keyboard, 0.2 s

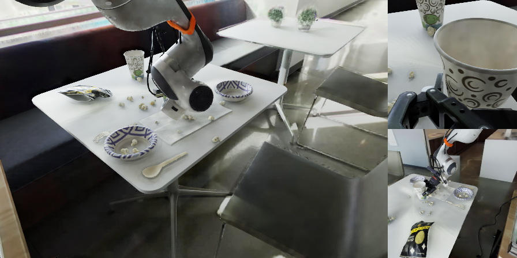R -98 422 866, -33 34 88, 94 0 35, 80. Camera 473, -1 58 82, 100 2 0

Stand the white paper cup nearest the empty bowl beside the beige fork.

> a3 r14 s3 x1
